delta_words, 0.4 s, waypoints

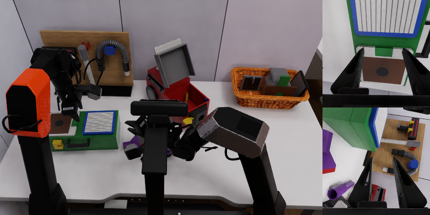R -109 745 653, -79 25 56, -25 -96 9, 29. L -297 726 692, 13 99 11, 5 10 -99, 56. Camera 859, 0 71 70, 100 0 0

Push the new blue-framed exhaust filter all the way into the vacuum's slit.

R right 4 down 32 near 29 tipaway 6 ccw 2 tipleft 2 open 1 L right 0 tipaway 0 open 1
